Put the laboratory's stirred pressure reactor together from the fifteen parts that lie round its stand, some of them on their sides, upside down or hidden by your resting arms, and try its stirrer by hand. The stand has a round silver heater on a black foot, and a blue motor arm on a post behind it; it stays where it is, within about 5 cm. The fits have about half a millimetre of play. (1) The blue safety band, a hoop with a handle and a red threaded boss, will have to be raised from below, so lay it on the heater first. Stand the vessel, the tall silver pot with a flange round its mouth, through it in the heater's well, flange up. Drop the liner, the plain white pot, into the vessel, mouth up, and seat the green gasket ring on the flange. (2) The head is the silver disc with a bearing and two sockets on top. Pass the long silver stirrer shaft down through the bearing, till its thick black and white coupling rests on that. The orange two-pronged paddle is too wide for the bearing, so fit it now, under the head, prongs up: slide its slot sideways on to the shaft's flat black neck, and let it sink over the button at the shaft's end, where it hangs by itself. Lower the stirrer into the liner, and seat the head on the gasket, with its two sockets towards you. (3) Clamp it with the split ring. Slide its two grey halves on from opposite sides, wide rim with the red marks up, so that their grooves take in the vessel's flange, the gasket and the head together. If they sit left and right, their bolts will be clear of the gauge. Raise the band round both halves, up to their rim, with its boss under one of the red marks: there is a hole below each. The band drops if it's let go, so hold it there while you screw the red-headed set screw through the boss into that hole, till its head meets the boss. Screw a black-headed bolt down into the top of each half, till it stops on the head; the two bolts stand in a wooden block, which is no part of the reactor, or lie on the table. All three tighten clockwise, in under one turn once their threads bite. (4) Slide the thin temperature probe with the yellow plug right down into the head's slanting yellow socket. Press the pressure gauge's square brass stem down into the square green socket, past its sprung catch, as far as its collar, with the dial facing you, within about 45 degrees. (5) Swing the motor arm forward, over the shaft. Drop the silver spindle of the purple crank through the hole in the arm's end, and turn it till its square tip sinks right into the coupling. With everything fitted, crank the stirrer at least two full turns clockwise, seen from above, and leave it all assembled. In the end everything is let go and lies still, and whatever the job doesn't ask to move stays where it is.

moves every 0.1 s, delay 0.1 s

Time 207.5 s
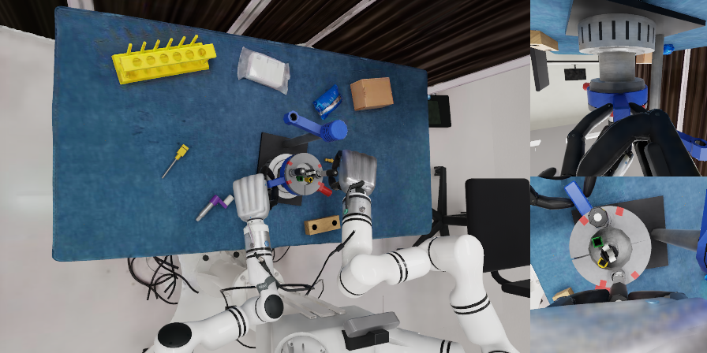C565 R632689267493600503517498599018e665631225 L603712261592522534466499594017e533668183

R500499501500470501490
R500499500500470501490
R499499500500469500490
R500499500500470501490
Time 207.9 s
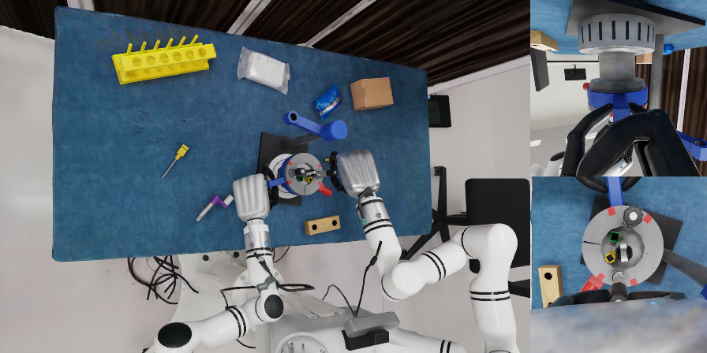C565 R632689267492600499473499596018e687628228 L603712261592522534466499594017e533668183

R500499500500470501490
R500498500500470501490e563491481
R500498499500471501490e558490476
R501499500500473501490
